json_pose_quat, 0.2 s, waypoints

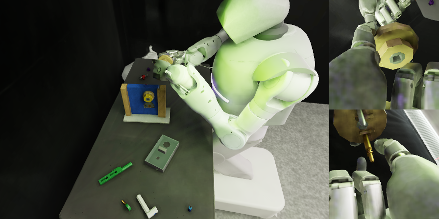R 406 -142 311, 33 89 32, -89 17 43, 28, tips -51 -72 199, -47 -106 197, -29 -73 101, -9 -76 96, 11 -84 87. L 399 -82 307, -13 -84 -52, 99 -9 -11, 75, tips -56 54 199, -57 146 197, -23 80 98, -2 81 92, 15 86 84. Camera 364 727 826, 4 -70 -72, -100 -5 0
{"right": {"position": [0.406, -0.142, 0.311], "rotation": [0.540, -0.214, 0.544, 0.606], "gripper": 0.028, "thumb": [-0.051, -0.072, 0.199], "index": [-0.047, -0.106, 0.197], "middle": [-0.029, -0.073, 0.101], "ring": [-0.009, -0.076, 0.096], "little": [0.011, -0.084, 0.087]}, "left": {"position": [0.399, -0.082, 0.307], "rotation": [0.295, 0.624, 0.608, -0.392], "gripper": 0.075, "thumb": [-0.056, 0.054, 0.199], "index": [-0.057, 0.146, 0.197], "middle": [-0.023, 0.080, 0.098], "ring": [-0.002, 0.081, 0.092], "little": [0.015, 0.086, 0.084]}}

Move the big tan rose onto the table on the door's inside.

{"right": {"position": [0.408, -0.136, 0.313], "rotation": [0.539, -0.216, 0.542, 0.607], "gripper": 0.030}, "left": {"gripper": 0.032, "index": [-0.056, 0.145, 0.197]}}
